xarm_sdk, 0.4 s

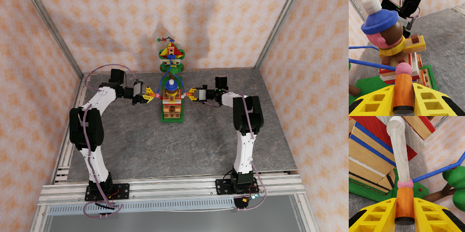R 485 -123 100, 27 92 -27, 73 -2 68, 19. L 418 91 187, 6 -94 -33, -96 3 -28, 20. Camera -175 4 956, 52 -3 -85, -5 -100 0
right.set_servo_cartesian([485.1, -122.9, 99.5, 111.5, -42.7, 148.6])
right.set_gripper_position(177)
left.set_servo_cartesian([417.6, 90.7, 186.9, -139.9, -64.7, -129.0])
left.set_gripper_position(179)

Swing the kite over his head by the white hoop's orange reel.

right.set_servo_cartesian([477.1, -122.9, 110.0, 107.9, -39.3, 151.0])
right.set_gripper_position(121)
left.set_servo_cartesian([417.9, 90.6, 186.8, -139.9, -64.7, -129.0])
left.set_gripper_position(126)
